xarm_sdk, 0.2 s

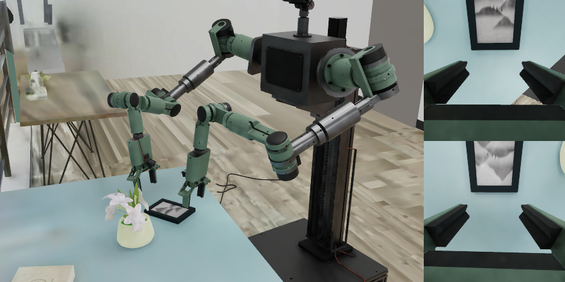R 630 -151 76, -5 13 -99, 90 44 1, 75. L 539 36 74, 6 -13 -99, -90 -43 0, 75. Base. Camera 1298 1365 857, -50 -80 -34, -85 53 0
right.set_servo_cartesian([630.0, -150.8, 76.0, 179.6, -7.9, 116.4])
right.set_gripper_position(850)
left.set_servo_cartesian([538.9, 35.8, 73.5, -179.9, -8.2, -64.5])
left.set_gripper_position(850)
base.move(0.0, 0.0, 0.0)

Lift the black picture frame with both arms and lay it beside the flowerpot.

finish()
